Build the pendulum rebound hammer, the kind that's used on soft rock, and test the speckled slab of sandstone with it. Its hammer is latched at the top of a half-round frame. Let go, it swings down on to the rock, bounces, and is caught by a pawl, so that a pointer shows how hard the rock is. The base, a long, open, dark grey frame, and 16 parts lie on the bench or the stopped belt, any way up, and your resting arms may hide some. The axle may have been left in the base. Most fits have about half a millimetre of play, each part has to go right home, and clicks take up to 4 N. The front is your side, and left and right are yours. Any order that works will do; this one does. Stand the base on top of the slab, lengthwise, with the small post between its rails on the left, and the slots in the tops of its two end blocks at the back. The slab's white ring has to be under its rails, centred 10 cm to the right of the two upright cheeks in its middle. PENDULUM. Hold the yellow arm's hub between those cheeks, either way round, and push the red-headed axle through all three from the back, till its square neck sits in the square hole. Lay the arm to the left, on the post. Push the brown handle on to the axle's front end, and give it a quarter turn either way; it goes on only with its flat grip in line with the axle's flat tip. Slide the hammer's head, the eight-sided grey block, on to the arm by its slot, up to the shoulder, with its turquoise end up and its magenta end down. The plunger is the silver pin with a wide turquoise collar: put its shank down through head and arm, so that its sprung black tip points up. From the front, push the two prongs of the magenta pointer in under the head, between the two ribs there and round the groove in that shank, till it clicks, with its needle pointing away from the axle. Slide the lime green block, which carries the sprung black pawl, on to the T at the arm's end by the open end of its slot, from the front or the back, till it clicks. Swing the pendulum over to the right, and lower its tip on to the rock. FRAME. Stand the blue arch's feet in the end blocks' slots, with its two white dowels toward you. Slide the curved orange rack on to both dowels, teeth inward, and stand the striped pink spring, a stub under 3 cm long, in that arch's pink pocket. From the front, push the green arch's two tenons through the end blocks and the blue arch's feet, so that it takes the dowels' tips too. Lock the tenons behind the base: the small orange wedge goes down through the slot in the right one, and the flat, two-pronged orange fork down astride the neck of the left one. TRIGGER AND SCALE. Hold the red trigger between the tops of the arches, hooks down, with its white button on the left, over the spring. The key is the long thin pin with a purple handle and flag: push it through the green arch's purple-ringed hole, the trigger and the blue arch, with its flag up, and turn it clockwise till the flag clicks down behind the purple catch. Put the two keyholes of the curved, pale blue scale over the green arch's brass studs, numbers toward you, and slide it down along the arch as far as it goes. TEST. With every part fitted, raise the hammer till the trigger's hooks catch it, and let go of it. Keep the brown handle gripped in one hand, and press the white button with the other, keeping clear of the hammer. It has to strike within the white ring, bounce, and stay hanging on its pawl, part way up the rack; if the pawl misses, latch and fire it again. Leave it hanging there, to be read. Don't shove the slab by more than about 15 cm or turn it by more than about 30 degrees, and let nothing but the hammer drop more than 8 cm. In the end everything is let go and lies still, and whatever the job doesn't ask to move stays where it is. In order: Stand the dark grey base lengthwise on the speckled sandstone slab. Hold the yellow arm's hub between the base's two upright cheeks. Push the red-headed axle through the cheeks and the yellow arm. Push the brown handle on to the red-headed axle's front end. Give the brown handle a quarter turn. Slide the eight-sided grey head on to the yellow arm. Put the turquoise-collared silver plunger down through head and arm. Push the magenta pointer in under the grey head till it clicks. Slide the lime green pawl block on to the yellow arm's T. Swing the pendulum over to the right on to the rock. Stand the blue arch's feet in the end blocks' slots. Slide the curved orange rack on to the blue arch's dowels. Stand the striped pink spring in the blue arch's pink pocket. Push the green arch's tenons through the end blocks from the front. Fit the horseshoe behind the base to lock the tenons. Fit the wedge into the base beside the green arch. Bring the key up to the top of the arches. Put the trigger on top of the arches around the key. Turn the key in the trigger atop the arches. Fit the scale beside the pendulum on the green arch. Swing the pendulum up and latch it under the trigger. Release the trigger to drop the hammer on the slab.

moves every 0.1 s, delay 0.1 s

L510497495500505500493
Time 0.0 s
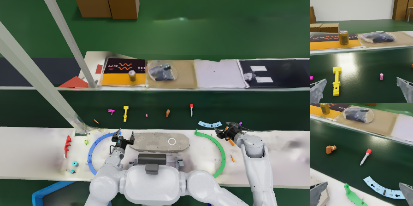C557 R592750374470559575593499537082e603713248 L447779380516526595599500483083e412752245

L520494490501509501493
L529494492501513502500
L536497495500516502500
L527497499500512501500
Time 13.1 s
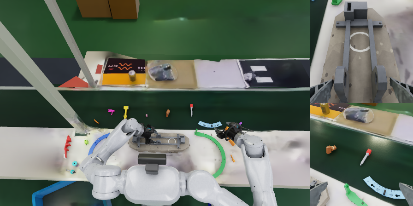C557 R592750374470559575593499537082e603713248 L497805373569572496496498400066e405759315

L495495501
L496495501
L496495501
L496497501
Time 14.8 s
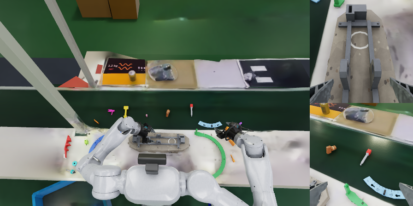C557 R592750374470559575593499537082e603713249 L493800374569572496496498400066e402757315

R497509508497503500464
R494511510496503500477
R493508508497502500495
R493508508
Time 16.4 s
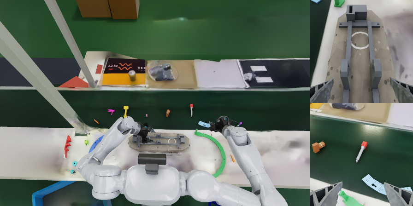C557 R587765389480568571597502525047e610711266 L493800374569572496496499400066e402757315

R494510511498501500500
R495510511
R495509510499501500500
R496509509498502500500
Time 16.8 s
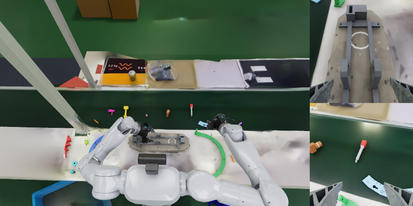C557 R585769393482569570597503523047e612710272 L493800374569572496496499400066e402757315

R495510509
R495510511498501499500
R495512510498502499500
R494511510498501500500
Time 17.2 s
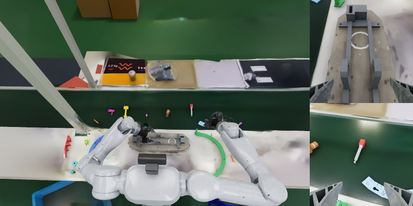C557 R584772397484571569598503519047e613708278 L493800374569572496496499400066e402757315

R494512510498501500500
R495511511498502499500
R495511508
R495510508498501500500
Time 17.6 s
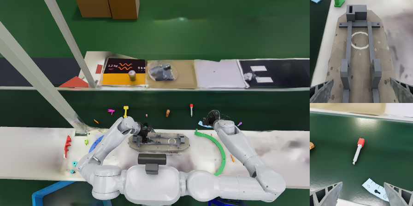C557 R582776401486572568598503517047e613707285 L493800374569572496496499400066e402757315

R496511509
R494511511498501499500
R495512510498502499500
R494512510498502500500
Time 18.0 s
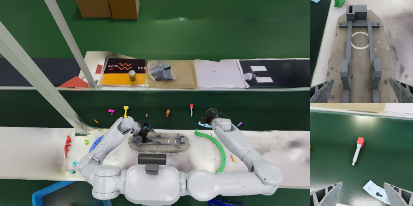C557 R580780405488574567599503514047e612706292 L493800374569572496496499400066e402757315

R495512509498502500500
R495512510498501499500
R495511509498501499500
R495510509498501499500
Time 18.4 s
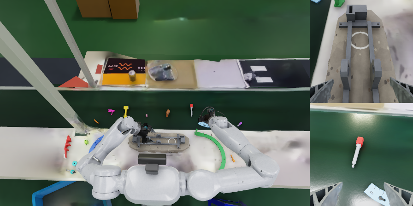C557 R579784409490575565599503511047e611705299 L493800374569572496496499400066e402757315

R495511509498502500500
R495512510
R495512510498501499500
R495512509498502499500
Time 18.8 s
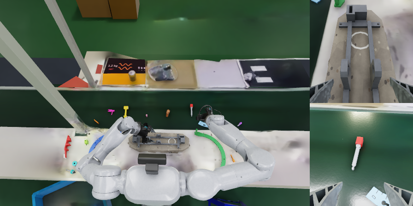C557 R577788412492577564600503508047e610705306 L493800374569572496496499400066e402757315

R494511510498502499500
R494511510
R495509510499501500500
R495510509499502500500
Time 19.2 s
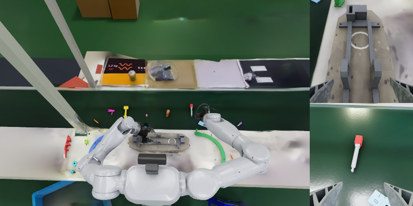C557 R575792416494578562600503506047e607705313 L493800374569572496496499400066e402757315

R495510510498502500500
R494510511498502500500
R494510512
R494511511499501499500
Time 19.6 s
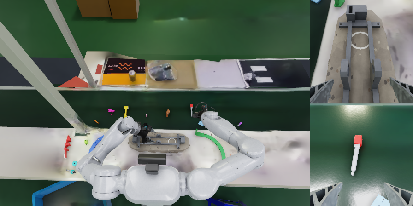C557 R574796420496579561600503502047e604706318 L493800374569572496496499400066e402757315

R494511510498502499500
R494510511
R494508510499501500500
R495509509499502500500
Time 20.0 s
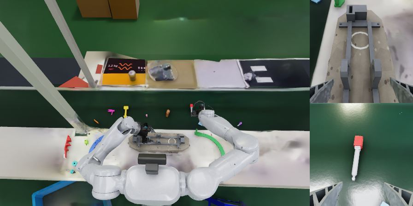C557 R572800424498580559600502500047e601708324 L493800374569572496496499400066e402757315

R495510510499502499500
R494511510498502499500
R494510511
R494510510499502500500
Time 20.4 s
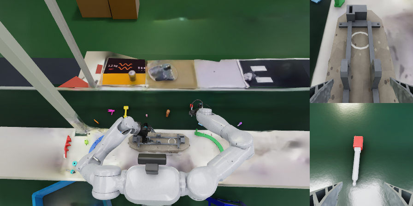C557 R571803428501581558600501497047e597710329 L493800374569572496496499400066e402757315

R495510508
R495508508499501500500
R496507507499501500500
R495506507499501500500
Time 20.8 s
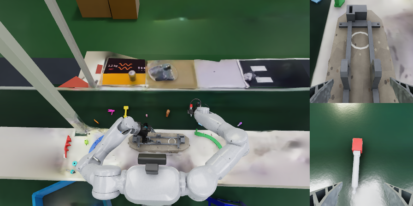C557 R570807431503582557600501494047e594712333 L493800374569572496496499400066e402757315

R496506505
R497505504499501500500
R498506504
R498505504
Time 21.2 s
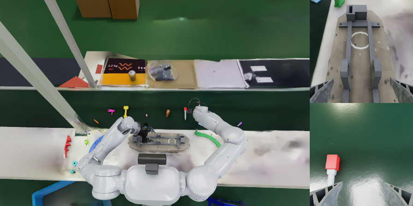C557 R569809433503583556600501493047e592713335 L493800374569572496496499400066e402757315

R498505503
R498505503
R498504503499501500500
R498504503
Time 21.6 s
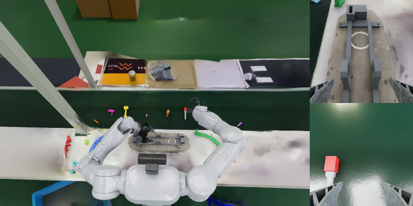C557 R569810434504583555600501492047e590714336 L493800374569572496496499400066e402757315

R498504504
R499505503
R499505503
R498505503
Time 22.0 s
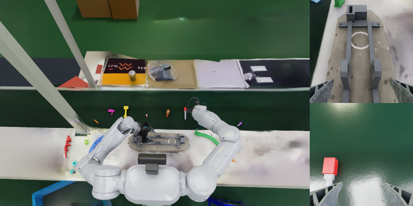C557 R569812435504583555600501492047e588715338 L493800374569572496496499400066e402757315

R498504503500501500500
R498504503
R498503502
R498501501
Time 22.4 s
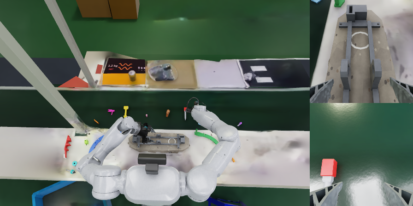C557 R569813436505583555600500491047e587716339 L493800374569572496496499400066e402757315

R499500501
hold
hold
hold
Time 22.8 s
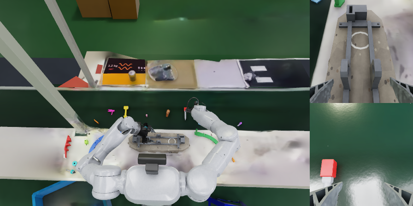C557 R568813437505583555600500491047e587716339 L493800374569572496496499400066e402757314

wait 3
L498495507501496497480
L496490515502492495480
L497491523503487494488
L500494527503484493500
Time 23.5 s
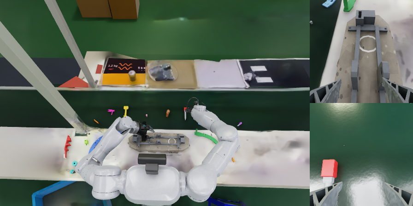C557 R568813437505583555600500491047e587717339 L492797380573568506507502400047e402758312

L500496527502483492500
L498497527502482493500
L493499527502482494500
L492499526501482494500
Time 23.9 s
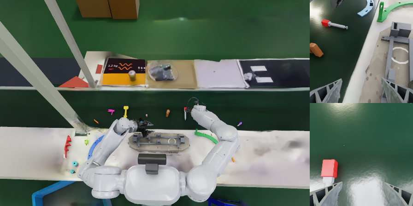C557 R568813437505583555600501491047e587717339 L490795392575560528532504405046e405762307

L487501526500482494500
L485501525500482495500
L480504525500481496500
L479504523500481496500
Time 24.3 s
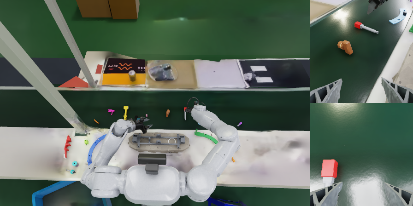C557 R568813437505583555600501491047e587717339 L484795403569555548556502417046e409766301

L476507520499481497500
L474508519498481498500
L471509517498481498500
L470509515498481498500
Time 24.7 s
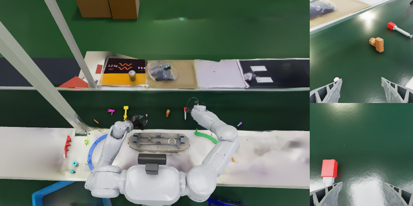C557 R568813437505583555600501491047e587717339 L473797412555554564576499435046e414770296

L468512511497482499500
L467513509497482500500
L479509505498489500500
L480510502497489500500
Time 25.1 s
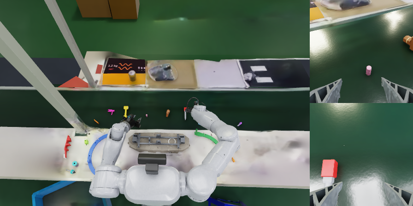C557 R568813437505583555600501491047e587717339 L461801415540556573589497454046e420772293

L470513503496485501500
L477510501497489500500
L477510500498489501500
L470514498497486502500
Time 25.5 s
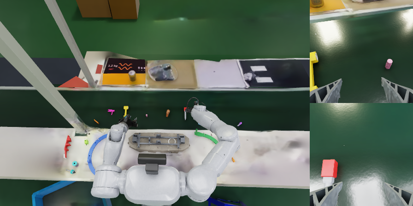C557 R568813437505583555600501491047e587717339 L450805417525559577596497470046e423774290

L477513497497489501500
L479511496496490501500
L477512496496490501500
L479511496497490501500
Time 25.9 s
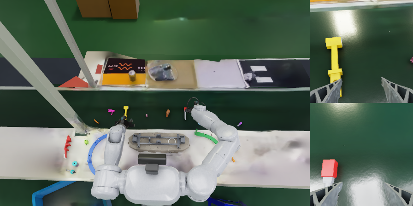C557 R568813437505583555600501491047e587717339 L440810415512563577599498486046e427775289

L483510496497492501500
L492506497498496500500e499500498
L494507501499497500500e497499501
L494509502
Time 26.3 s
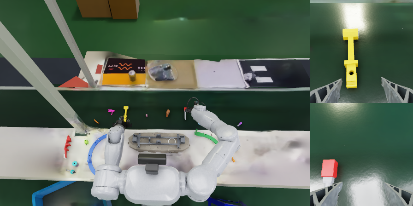C557 R568813437505583555600501491047e587717339 L435812415506565576600498494046e429775288

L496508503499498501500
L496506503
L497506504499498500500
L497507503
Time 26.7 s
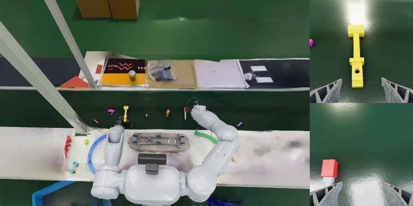C557 R568813437505583555600501491047e587717339 L434815416503566575600499496046e429775289

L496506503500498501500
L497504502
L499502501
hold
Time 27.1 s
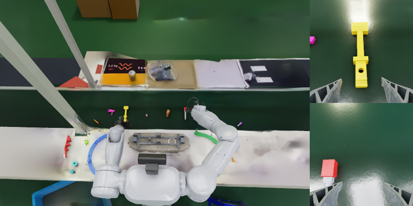C557 R568813437505583555600501491047e587717339 L432817417502566575600500498046e429775290

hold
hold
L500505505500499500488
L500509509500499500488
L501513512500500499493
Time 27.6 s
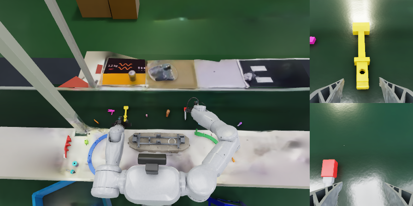C557 R568813437505583555600501491047e587717339 L432819418501566575600500499036e430775292

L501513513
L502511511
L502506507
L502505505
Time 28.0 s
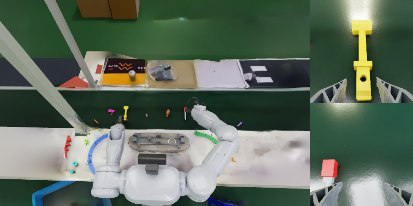C557 R568813437505583555600501491047e587717339 L432823423501566575600499499035e430775296

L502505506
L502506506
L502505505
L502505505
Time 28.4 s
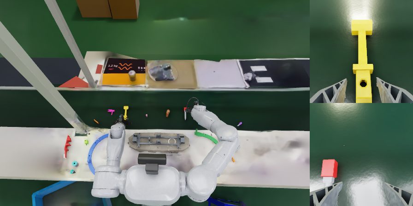C557 R568813437505583555600501491047e587717339 L432825425501566575600499499035e430774299

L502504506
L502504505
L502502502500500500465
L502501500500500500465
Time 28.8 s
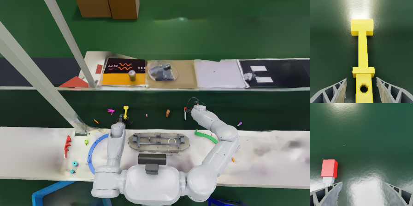C557 R568813437505583555600501491047e587717339 L432826426501566575600499499021e431774300

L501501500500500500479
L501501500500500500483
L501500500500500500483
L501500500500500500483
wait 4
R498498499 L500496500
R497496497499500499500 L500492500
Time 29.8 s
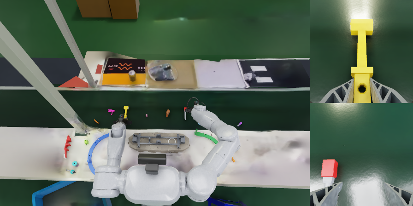C557 R568813436505583555600500491047e587716339 L433826426501566575600499499018e430774300

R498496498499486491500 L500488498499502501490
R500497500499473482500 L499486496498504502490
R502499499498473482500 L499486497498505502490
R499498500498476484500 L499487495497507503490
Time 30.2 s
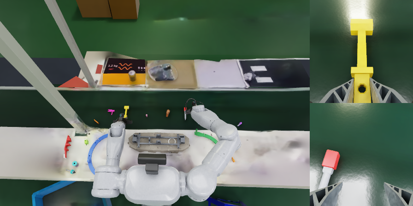C557 R567813435504584555596482520047e586713340 L433821425503569573600501494018e428774300

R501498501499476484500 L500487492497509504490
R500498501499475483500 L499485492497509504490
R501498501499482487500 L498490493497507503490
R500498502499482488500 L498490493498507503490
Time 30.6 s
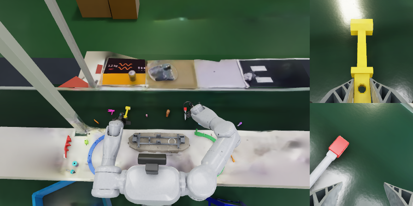C557 R567813435505584555579463549047e584710342 L433817421509573568598505483018e421772300

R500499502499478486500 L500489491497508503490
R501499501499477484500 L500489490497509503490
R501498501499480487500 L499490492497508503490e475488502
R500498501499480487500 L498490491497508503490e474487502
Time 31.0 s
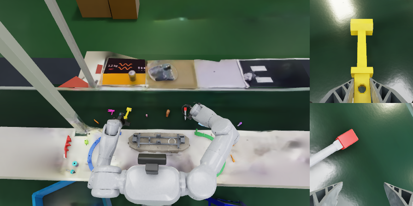C557 R567813435504584555552451570047e581707344 L434814417514576563596506471018e413768300

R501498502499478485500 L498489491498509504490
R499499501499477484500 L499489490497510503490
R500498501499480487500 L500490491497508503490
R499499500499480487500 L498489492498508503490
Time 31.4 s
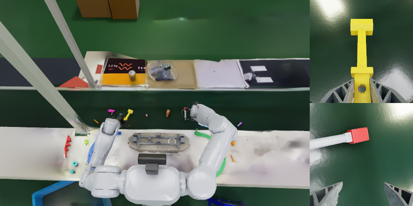C557 R568813436505584555517445582047e577704347 L434811413518580557591509459018e404763301

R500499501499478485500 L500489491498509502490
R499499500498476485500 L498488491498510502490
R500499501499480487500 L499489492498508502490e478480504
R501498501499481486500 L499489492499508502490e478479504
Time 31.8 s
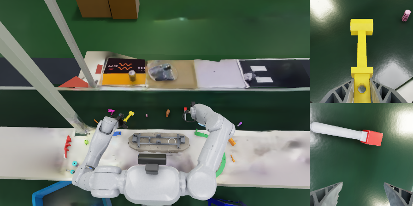C557 R568813436504583555480447582047e573701349 L435807409524582551585508448018e397757302

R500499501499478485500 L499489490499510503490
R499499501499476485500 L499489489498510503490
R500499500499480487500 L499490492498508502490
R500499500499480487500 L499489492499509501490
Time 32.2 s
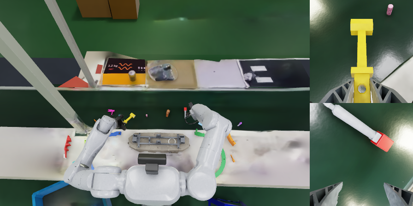C557 R568812436505583555445456571047e568699351 L436804404528585545577509437018e390750303

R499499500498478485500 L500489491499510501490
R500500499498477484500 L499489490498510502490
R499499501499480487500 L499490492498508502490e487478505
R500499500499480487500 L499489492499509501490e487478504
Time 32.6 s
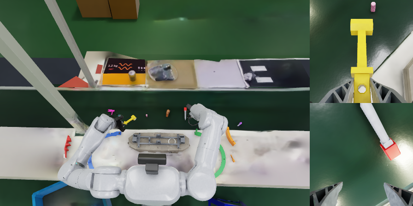C557 R568812436505583555419471550047e564698352 L436800400533586539568507427018e385743304

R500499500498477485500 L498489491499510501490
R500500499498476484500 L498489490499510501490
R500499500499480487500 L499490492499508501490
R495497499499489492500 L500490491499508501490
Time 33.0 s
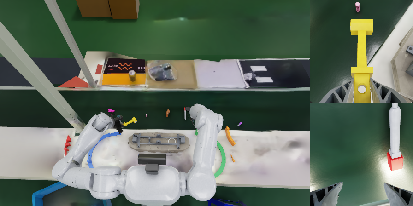C557 R568812436504583555403490522047e559696353 L436797396537587532557506418018e382736305

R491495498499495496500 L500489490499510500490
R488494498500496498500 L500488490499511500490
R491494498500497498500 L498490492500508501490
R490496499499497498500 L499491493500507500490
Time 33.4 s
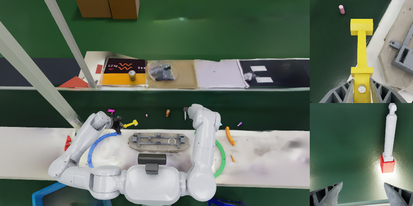C557 R564811435504584555401494516047e556694354 L437793392541588525546505411018e380732305

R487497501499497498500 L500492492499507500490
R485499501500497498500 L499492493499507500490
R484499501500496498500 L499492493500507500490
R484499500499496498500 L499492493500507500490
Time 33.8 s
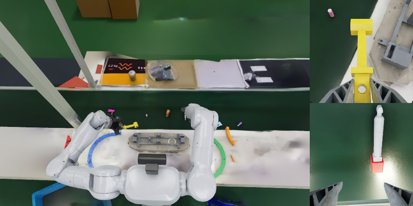C557 R559810436504584555401497512047e553693354 L437790388544588520536503407018e379729305

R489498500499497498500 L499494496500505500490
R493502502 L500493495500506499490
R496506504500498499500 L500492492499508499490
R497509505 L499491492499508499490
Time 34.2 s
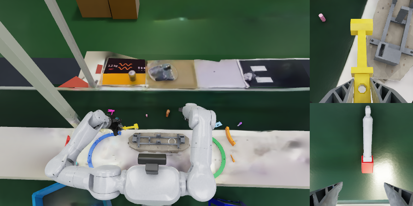C557 R556810437505584554400500509047e551694355 L438788385546587514526502404018e378728305

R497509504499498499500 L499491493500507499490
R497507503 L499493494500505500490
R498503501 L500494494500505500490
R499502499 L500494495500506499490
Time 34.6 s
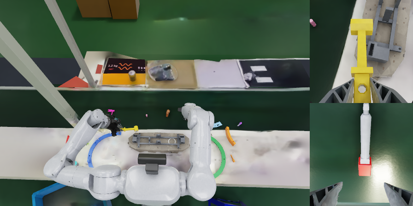C557 R555813438504584554400501507047e550697355 L438786382548587510518501402018e377726305

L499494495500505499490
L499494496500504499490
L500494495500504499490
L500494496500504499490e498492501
